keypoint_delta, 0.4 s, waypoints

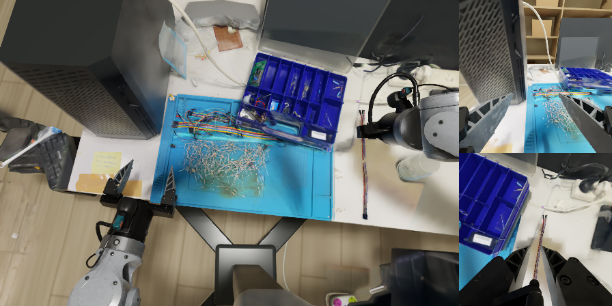R 344 644 234, 4 95 31, 99 -7 8, 17. L -158 608 134, 15 27 95, 99 -1 -16, 83. Camera 743, 1 96 27, 100 -1 0

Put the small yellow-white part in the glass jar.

R362508579469485524451480550 L500500500
